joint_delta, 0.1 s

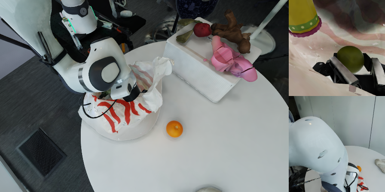R joints -54 50 30 -111 -151 170 112, 592 -168 39, 56 -8 -82, 6 100 -5, 59. Camera 723 -310 614, -30 34 -89, 75 66 0

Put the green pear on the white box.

R487521511515502499488459
